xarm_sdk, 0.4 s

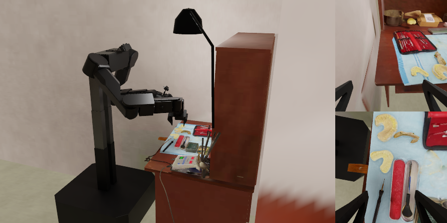R 478 -76 116, -8 34 -94, 98 20 -1, 69. L 333 241 124, 93 3 -35, 2 -100 -2, 99. Camera 1010 -1656 804, -33 88 -34, 93 35 0
right.set_servo_cartesian([478.0, -75.6, 115.5, -179.4, -20.3, 101.6])
right.set_gripper_position(585)
left.set_servo_cartesian([332.8, 241.0, 124.3, -177.2, -69.3, -1.2])
left.set_gripper_position(845)

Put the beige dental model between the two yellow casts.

right.set_servo_cartesian([491.1, -95.1, 126.8, -180.0, -20.4, 100.4])
right.set_gripper_position(595)
left.set_servo_cartesian([332.9, 241.0, 124.4, -177.0, -69.3, -1.4])
left.set_gripper_position(844)
